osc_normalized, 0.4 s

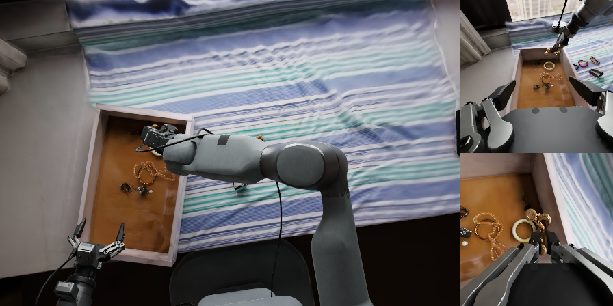R 538 161 109, 37 26 -89, 83 -52 19, 11. L 298 326 243, 77 -23 -59, -27 -96 1, 100. Camera 337 -35 1328, 8 -1 -100, -15 -99 0

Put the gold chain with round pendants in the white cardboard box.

[-0.013, 0.026, -0.325, 0.003, 0.007, -0.004, 1.00, 0.000, 0.000, 0.000, 0.000, 0.000, 0.000, -1.00]
